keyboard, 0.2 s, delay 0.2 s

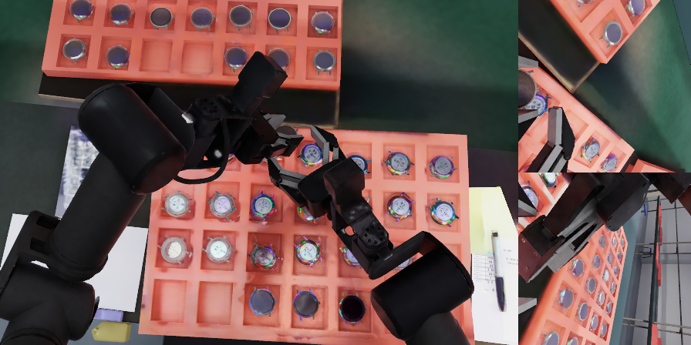R 53 796 241, -52 29 81, 84 0 54, 77. L 43 793 263, 62 74 26, 58 -22 -78, 42. Camera 948, 0 97 24, 100 0 0

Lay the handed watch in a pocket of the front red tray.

R> a3 f1 w5 L> d2 r1 s1 x14
